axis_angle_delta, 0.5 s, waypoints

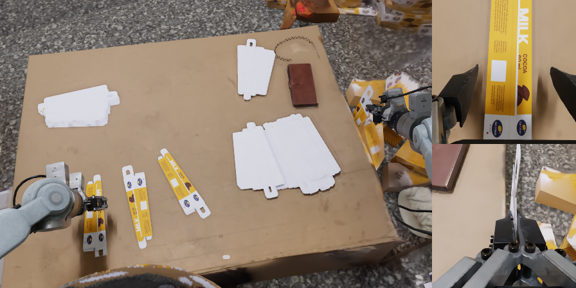R 633 -601 97, 74 5 -67, 6 -100 -1, 3. L 467 265 38, 24 -1 -97, 1 -100 1, 70. Camera 103 -36 1051, 45 -7 -89, -16 -99 0

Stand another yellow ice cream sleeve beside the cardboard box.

right position: -0.7 -0.3 -6.9; rotation: 0.71 0.61 0.35 1.5; gripper: 0.0
left position: 0.1 0.1 -2.8; rotation: 0.95 0.17 -0.27 0.3
